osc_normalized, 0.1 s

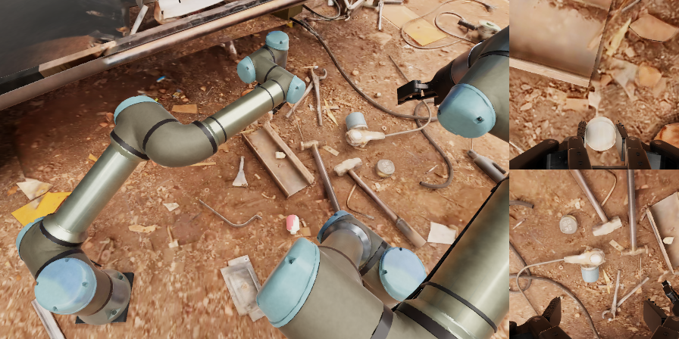R 369 -460 426, 46 0 -89, 2 100 1, 88. L 695 -141 66, 0 1 -100, 71 71 0, 34. Camera -126 -39 936, 52 -2 -86, -3 -100 0

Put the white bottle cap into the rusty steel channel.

[0.000, 0.000, 0.000, 0.000, 0.000, 0.000, -1.00, -0.002, -0.002, -0.004, 0.000, 0.000, 0.000, 0.99]
